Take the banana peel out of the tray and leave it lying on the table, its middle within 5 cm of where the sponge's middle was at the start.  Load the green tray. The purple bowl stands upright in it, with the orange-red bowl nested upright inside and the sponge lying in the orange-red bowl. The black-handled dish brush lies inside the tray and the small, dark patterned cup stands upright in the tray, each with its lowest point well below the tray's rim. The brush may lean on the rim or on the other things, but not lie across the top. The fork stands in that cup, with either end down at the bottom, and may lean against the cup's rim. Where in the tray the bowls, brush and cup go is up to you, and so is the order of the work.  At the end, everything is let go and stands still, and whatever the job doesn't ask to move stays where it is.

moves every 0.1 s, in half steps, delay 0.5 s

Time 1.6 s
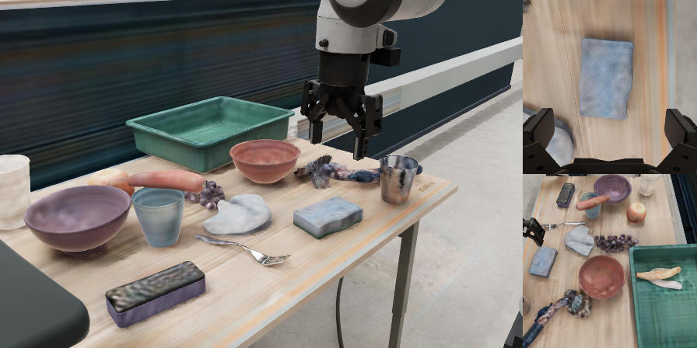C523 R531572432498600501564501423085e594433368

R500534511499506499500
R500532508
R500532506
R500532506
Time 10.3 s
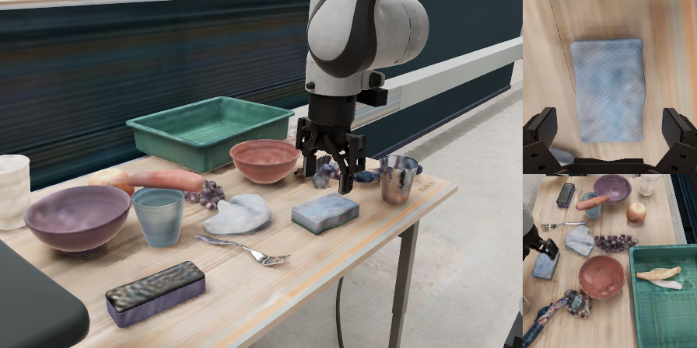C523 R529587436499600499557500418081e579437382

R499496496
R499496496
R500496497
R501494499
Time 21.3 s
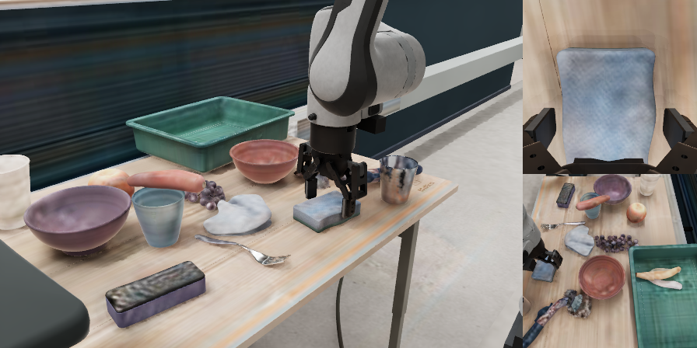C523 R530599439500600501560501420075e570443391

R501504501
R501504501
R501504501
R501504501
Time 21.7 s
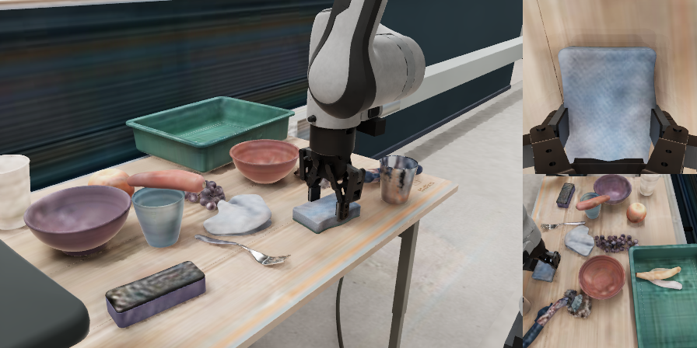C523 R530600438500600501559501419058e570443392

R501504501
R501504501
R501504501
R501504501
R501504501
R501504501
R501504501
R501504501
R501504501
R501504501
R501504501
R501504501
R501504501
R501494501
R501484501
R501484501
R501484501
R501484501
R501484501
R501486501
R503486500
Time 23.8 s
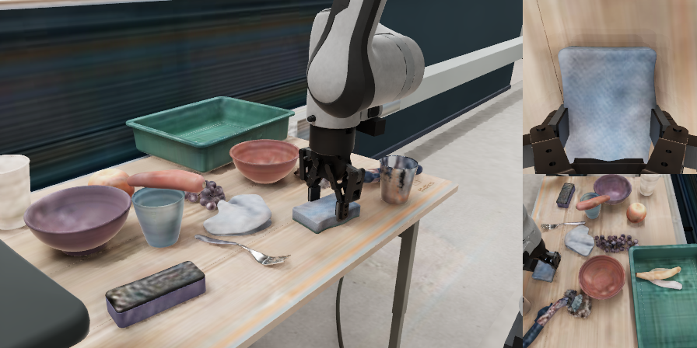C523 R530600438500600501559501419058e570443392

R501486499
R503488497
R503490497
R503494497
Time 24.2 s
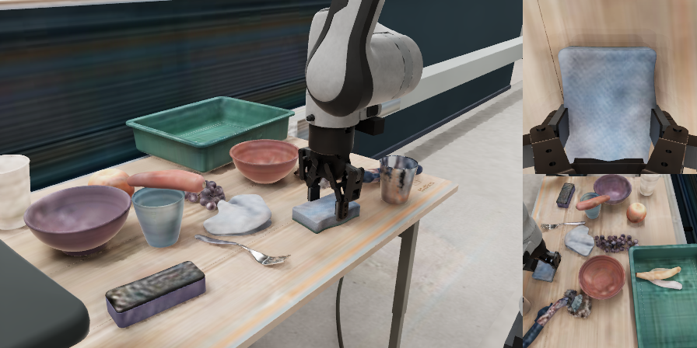C523 R530600439500600500559500419058e570443392

R504498496
R506502494
R506502494
R504502496
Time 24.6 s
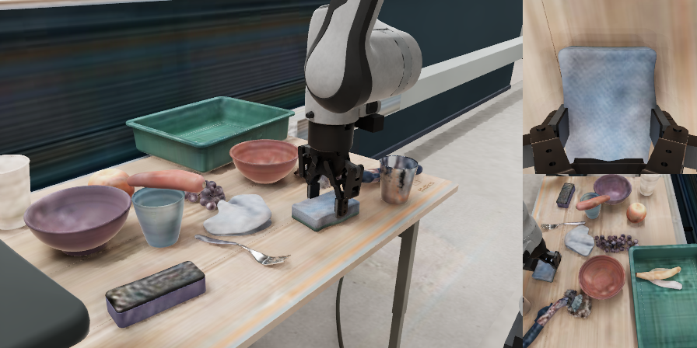C523 R530598439500600500558500419058e570443391

hold
hold
hold
hold
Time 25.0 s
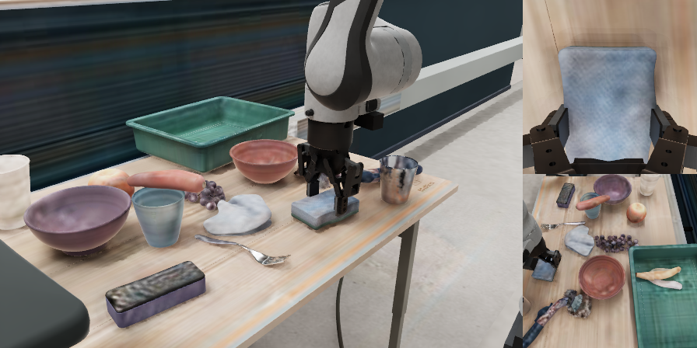C523 R530598439500600500559500419058e571442390

hold
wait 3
R500472500
R500442500
R499408501499504501490
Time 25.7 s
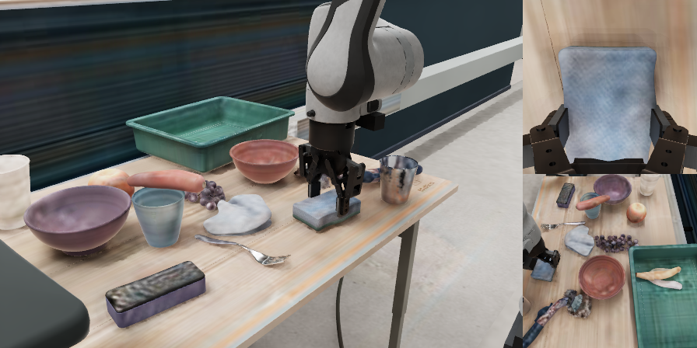C523 R530598438500600500559500419058e571442390

R499384501499506501490
R487388515499522501490
R478406529500538500490
R470442543499550499490
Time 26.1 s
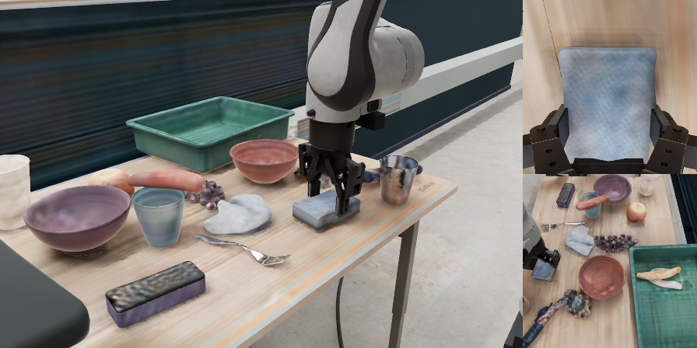C523 R530597439500600501560501420058e572441389

R461474557497554497490
R457496567496556496490
R452510571496558496490
R449518577496558496490
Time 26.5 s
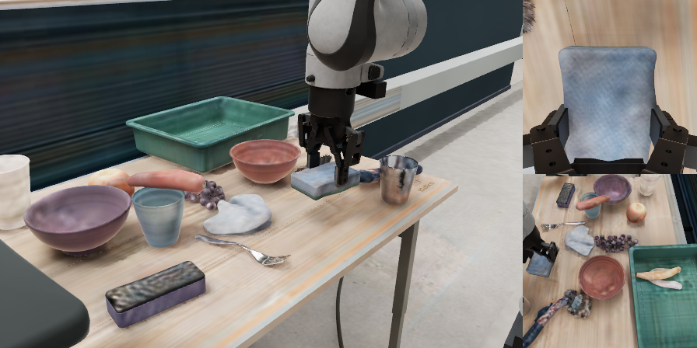C523 R529582441499600501556502417058e580437381

R447524577494560494490
R445524576493560496490
R444524577493560496490
R442522576494560497490
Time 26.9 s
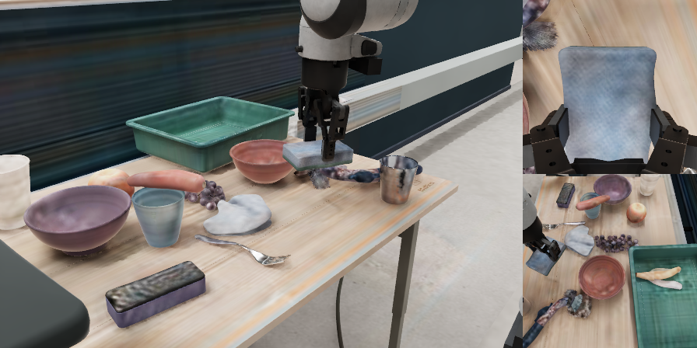C523 R525574447498600503532503405058e583436379

R441520574493560498490
R440520573493560498490
R438520571494560500490
R438520568494560500490
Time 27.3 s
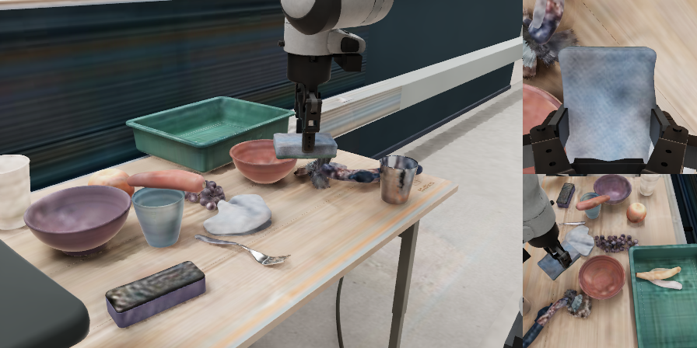C523 R520574457499600503503503400058e578438385

R441522563493556501490
R448522550492544500490
R454522545492538500490
R458520538493534501490
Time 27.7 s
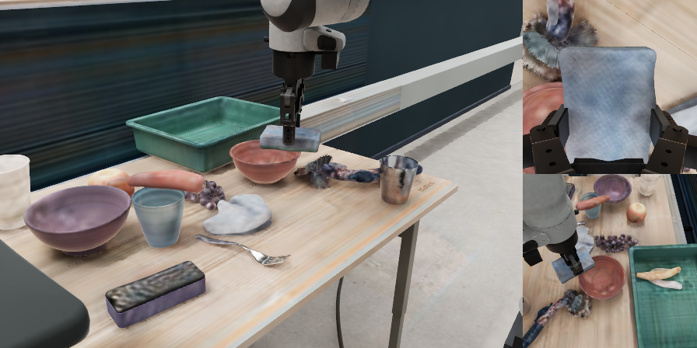C523 R515574467500600503475503403058e572442390

R461520532494530500490
R466520528494526500490
R467520524493524501490
R469520519493520501490
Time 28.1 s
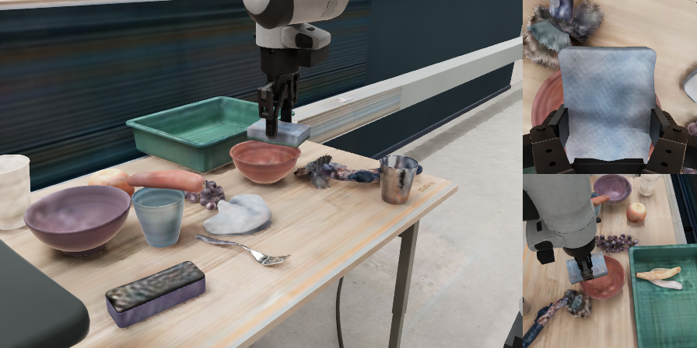C523 R510574475500600503452503412058e567446394

R469520519493520501490
R469520519493520501490
R470520518493518501490
R473520512494514500490
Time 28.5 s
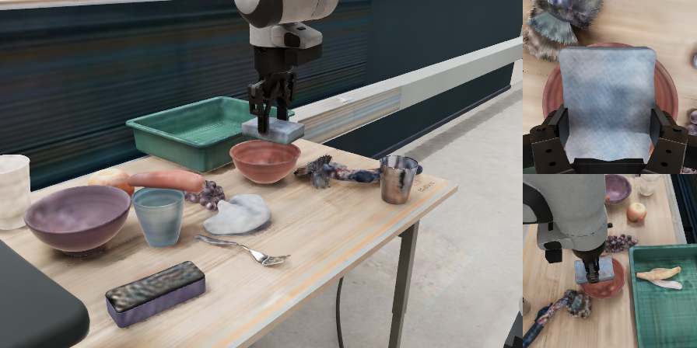C523 R507574480501600503442503419058e564448397

R477520508494510500490
R479520504494508500490
R480518503493506501490
R480518503493506501490
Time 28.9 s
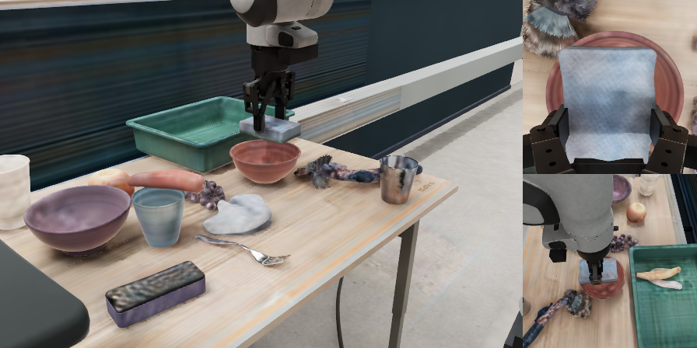C523 R506574482501600503436503423058e563449398

R483518505494506500490
R486514505
R491508506
R497502503
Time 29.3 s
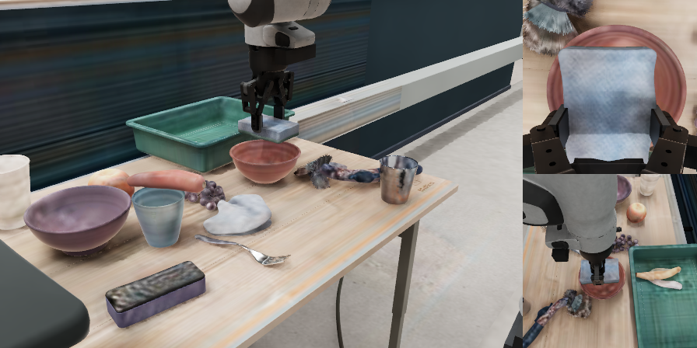C523 R505575483501600503434503425058e562450398

R501496499
R503492497
R504492496
R503494494
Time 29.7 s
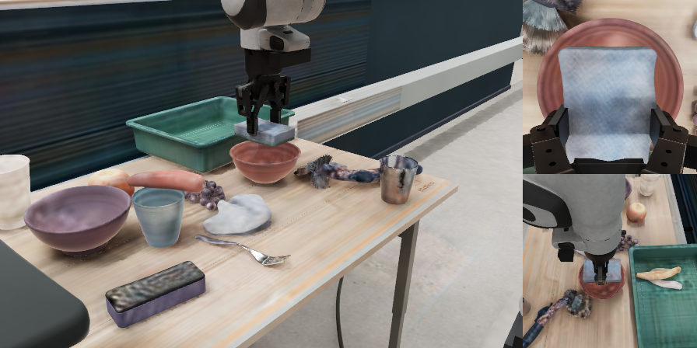C523 R503577483501600501432501427058e560452400

R503494494
R503494494
R503494494
R503494494
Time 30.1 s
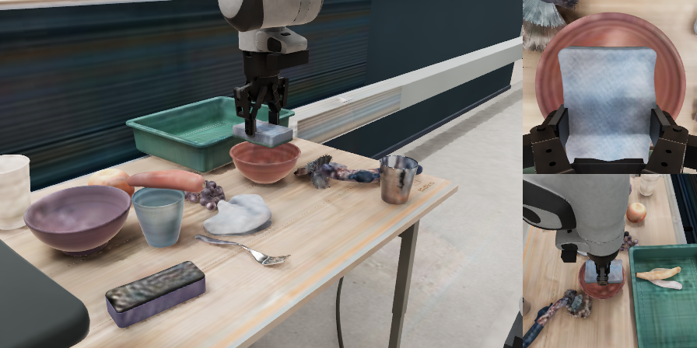C523 R502578484501600500432501427058e559453400

R503496494
R503498494
R504502496
R504504496
R504504496
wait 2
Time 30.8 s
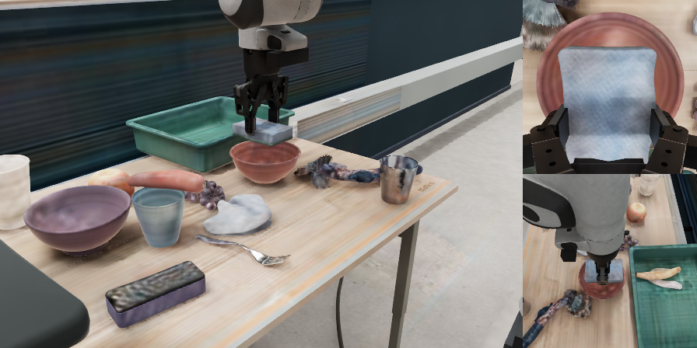C523 R502577484501600500432501427058e559453400

hold
hold
hold
hold
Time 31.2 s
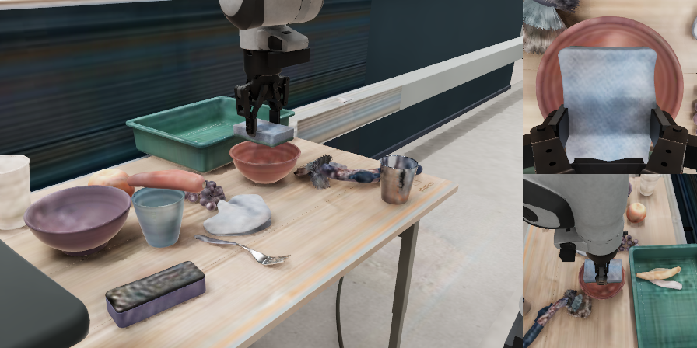C523 R503577483501600500432501427058e559452400

hold
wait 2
R499530501
R500560503
R499566504
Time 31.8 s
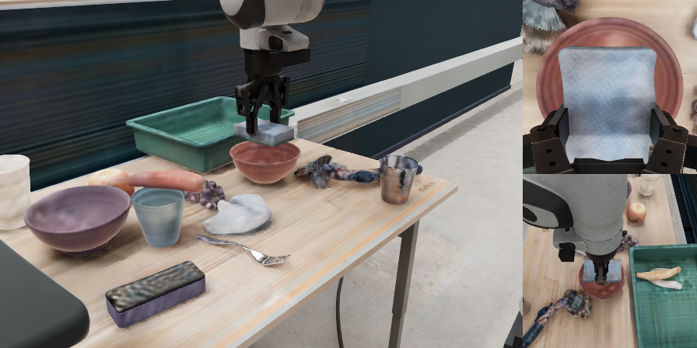C523 R503577483501600500432501427058e560452400

R497578503
R497578503
R496560504
R496540507
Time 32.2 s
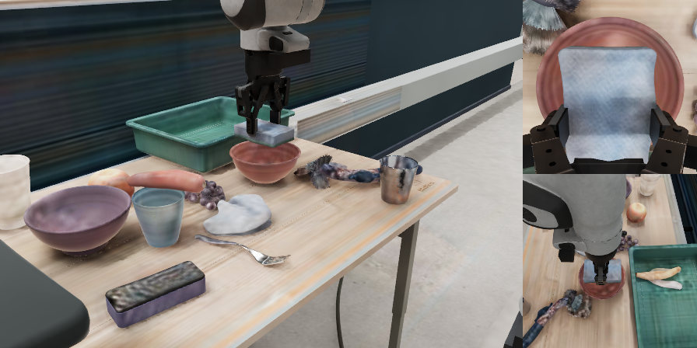C523 R503578483501600501432501427058e559453400

R494522508
R494510508
R494508508
R494508508
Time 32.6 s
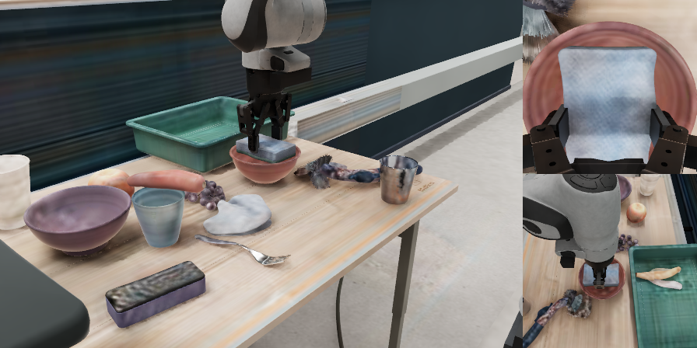C523 R504586482501600501431501427058e557455402

R494508508499496501527
R494508508499496501527
R494508508499496501527
R497506508500498500520
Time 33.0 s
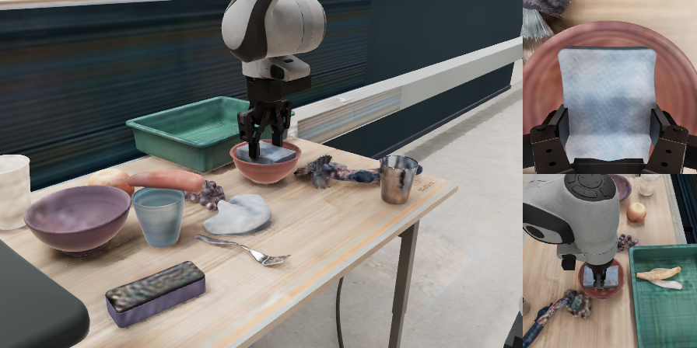C523 R504589482501600501431502428058e556457403

R497504506500500500507
R499502504
hold
hold
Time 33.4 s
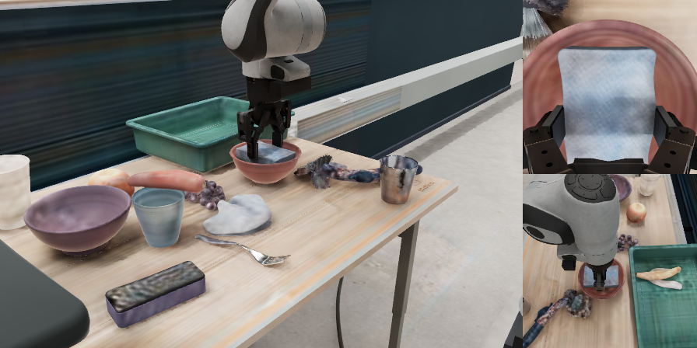C523 R503589482501600501432501427071e556457403

hold
hold
hold
hold
